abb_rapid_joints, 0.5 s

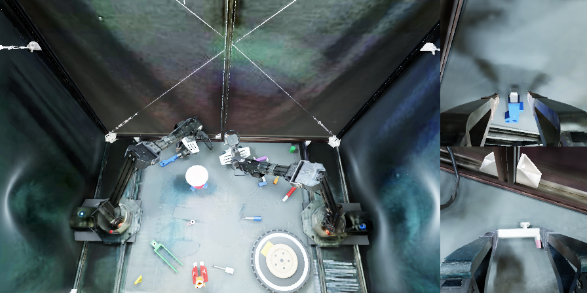R joints -31 32 9 -70 28 98, 361 -37 13, 66 25 -71, 35 -94 0, 49. L joints 49 44 -22 7 95 13, 338 217 18, -27 40 -87, -83 -57 0, 35. Camera -213 27 1238, 44 -1 -90, 1 -100 2
T_ROB_R: MoveAbsJ [-31.1,32.2,8.6,-69.9,28.3,98.1], vmax, fine, tool0;
T_ROB_R: g_MoveTo 49.5;
T_ROB_L: MoveAbsJ [49.4,44.4,-22.0,7.3,95.3,12.8], vmax, fine, tool0;
T_ROB_L: g_MoveTo 35.0;

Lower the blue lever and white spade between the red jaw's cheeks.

T_ROB_R: MoveAbsJ [-31.1,32.2,8.6,-70.0,28.3,98.1], vmax, fine, tool0;
T_ROB_R: g_MoveTo 5.9;
T_ROB_L: MoveAbsJ [49.5,45.0,-21.9,7.3,95.3,12.7], vmax, fine, tool0;
T_ROB_L: g_MoveTo 31.5;
